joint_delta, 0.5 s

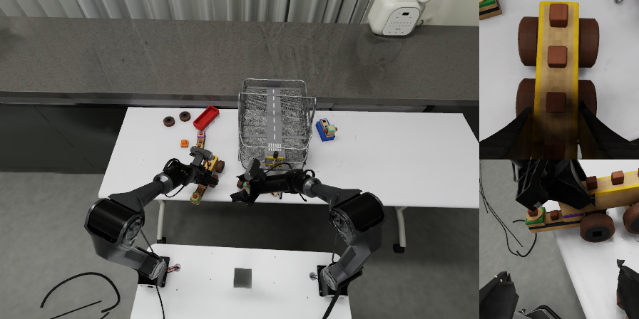R joints 31 101 -48 91 44 -109, 261 30 112, 9 85 -52, 93 -25 -25, 80. L joints -22 90 -46 2 23 -5, 322 160 81, 44 -15 -89, -33 -95 0, 31. Camera -130 -2 938, 52 3 -85, 5 -100 -1

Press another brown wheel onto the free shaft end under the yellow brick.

L506512449484583521486
